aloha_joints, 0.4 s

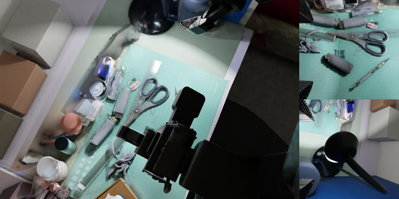R joints 36 -11 -7 -159 -15 82 -3, 272 -243 200, 57 4 -82, 12 -99 4, 105. L joints -11 33 -79 -123 -79 78 -77, 232 85 102, 24 -5 -97, -97 4 -24, 105. Camera 197 142 878, 9 -21 -97, -91 -40 0
[-0.189, 0.574, -1.375, -2.146, -1.372, 1.354, -1.339, 1.00, 0.634, -0.189, -0.121, -2.767, -0.268, 1.423, -0.057, 1.00]

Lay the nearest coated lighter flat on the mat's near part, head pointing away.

[-0.280, 0.535, -1.386, -2.038, -1.291, 1.081, -1.459, 1.00, 0.634, -0.189, -0.121, -2.767, -0.268, 1.423, -0.057, 1.00]
